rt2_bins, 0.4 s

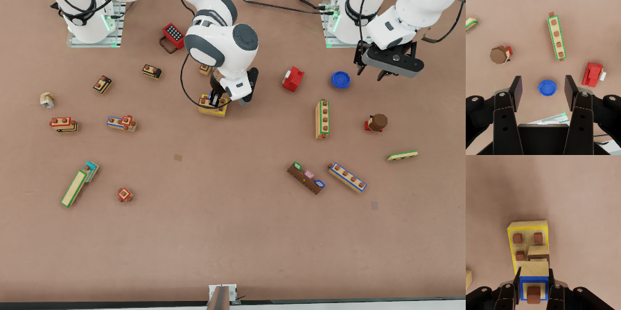R 360 -27 103, -7 -24 -97, 96 -27 0, 32. L 415 405 332, 0 1 -100, -35 -94 -1, 52. Camera 885 16 1050, -32 2 -95, 1 100 2

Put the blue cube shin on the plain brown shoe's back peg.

0 130 123 125 127 128 140 254 128 128 128 128 128 128 106
